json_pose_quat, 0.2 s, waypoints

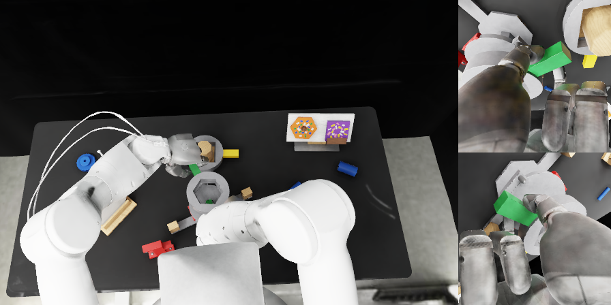R 369 -30 128, -1 28 -96, -38 88 27, 21, tips -53 -77 196, -50 -106 196, -30 -76 98, -10 -80 91, 9 -86 81. L 530 41 127, 5 -7 -100, 52 -85 9, 20, tips -44 82 191, -44 111 192, -25 80 97, -5 82 92, 13 87 82. Camera 69 -34 1240, 41 -3 -91, -10 -99 -2
{"right": {"position": [0.369, -0.030, 0.128], "rotation": [0.025, -0.194, 0.970, 0.142], "gripper": 0.021, "thumb": [-0.053, -0.077, 0.196], "index": [-0.050, -0.106, 0.196], "middle": [-0.030, -0.076, 0.098], "ring": [-0.010, -0.080, 0.091], "little": [0.009, -0.086, 0.081]}, "left": {"position": [0.530, 0.041, 0.127], "rotation": [0.041, 0.962, 0.271, 0.012], "gripper": 0.020, "thumb": [-0.044, 0.082, 0.191], "index": [-0.044, 0.111, 0.192], "middle": [-0.025, 0.080, 0.097], "ring": [-0.005, 0.082, 0.092], "little": [0.013, 0.087, 0.082]}}

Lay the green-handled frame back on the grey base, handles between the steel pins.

{"right": {"position": [0.364, -0.028, 0.126], "rotation": [0.026, -0.187, 0.972, 0.143], "gripper": 0.000, "thumb": [-0.054, -0.077, 0.196]}, "left": {"position": [0.526, 0.040, 0.125], "rotation": [0.041, 0.964, 0.264, 0.012], "gripper": 0.000, "thumb": [-0.044, 0.081, 0.191], "index": [-0.044, 0.110, 0.192]}}
